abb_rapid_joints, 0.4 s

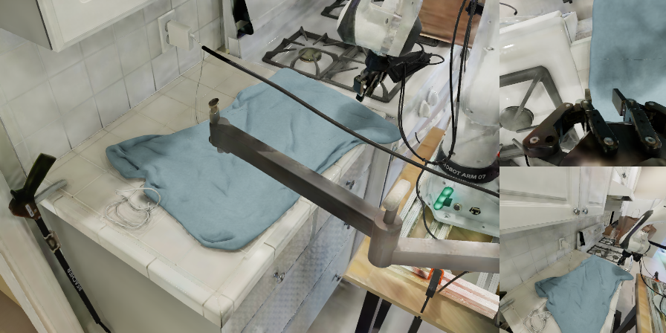R joints 2 4 -29 -162 51 175 -58, 314 -227 59, 18 -6 -98, 30 95 0, 37. Camera -23 908 864, 39 -61 -69, -84 -54 0
MoveAbsJ [2.2,4.3,-29.0,-161.9,50.8,175.1,-58.5], vmax, fine, tool0;
g_MoveTo 36.7;

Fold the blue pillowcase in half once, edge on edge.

MoveAbsJ [1.5,4.8,-28.4,-161.1,52.6,175.2,-60.5], vmax, fine, tool0;
g_MoveTo 35.9;
